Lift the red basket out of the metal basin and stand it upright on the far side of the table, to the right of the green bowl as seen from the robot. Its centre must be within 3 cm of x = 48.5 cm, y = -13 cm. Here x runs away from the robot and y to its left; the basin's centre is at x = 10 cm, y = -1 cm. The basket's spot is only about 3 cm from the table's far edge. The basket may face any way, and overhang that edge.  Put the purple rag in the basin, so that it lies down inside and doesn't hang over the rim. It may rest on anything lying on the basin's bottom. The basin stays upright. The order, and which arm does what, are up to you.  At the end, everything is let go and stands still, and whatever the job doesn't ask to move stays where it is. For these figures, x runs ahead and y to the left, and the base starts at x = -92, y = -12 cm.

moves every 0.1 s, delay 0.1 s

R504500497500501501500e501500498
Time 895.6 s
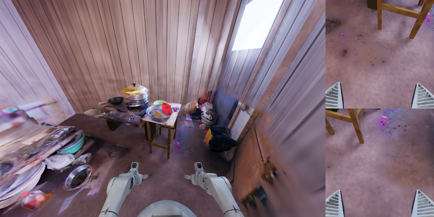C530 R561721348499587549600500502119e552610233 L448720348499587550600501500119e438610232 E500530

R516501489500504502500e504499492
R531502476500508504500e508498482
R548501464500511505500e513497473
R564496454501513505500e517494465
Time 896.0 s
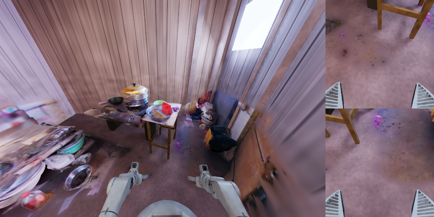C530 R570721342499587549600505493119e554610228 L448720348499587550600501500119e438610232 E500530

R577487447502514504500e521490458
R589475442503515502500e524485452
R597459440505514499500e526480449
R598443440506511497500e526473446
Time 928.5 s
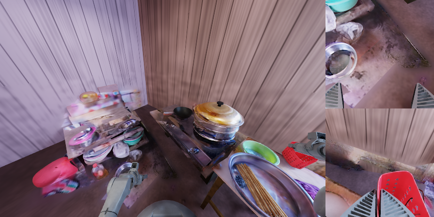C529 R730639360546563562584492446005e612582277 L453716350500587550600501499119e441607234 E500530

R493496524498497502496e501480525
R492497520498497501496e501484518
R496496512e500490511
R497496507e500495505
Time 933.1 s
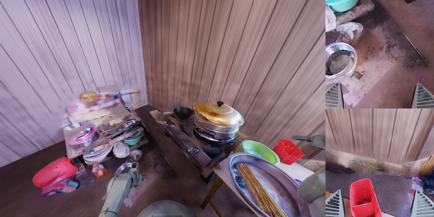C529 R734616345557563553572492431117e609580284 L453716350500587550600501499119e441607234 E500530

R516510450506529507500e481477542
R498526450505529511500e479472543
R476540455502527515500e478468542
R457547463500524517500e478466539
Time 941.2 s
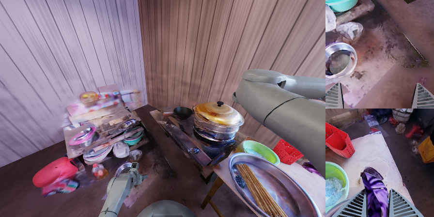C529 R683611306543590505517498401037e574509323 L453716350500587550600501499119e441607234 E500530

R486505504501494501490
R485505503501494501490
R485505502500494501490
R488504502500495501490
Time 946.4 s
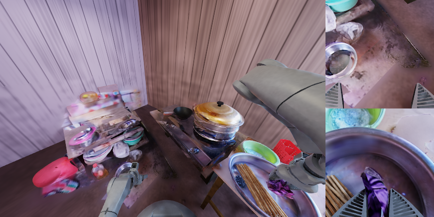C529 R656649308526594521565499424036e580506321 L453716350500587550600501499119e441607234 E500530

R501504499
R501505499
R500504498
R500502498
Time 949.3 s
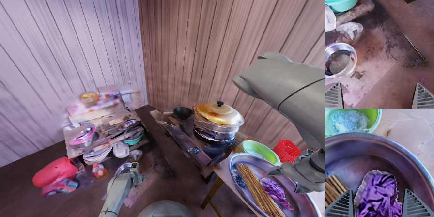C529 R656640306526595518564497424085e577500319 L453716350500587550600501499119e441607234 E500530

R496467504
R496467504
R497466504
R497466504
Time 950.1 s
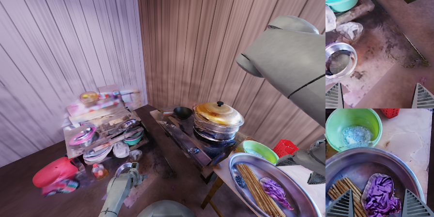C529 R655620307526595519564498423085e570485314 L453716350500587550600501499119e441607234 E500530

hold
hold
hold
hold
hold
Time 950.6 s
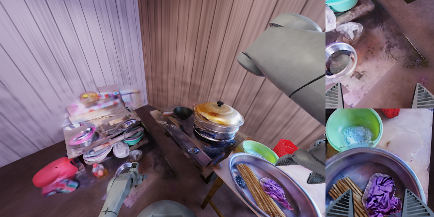C529 R655620307526595519564498423085e570485313 L453716350500587550600501499119e441607234 E500530

hold
hold
hold
hold
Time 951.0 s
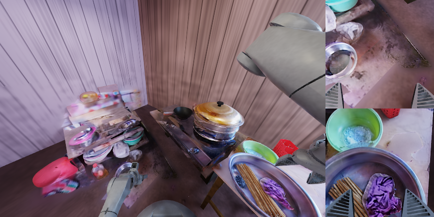C529 R655620307526595520564498423085e570484313 L453716350500587550600501499119e441607234 E500530

hold
hold
hold
hold
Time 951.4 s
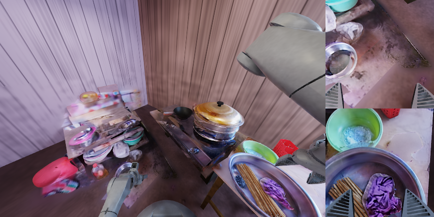C529 R655620307526595520564498423085e570484313 L453716350500587550600501499119e441607234 E500530

hold
hold
hold
hold
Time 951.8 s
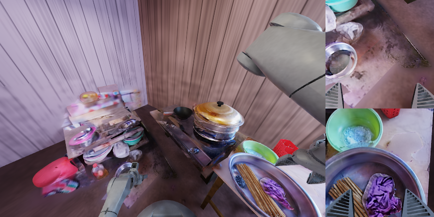C529 R655620307526595520564498423085e570484313 L453716350500587550600501499119e441607234 E500530

done
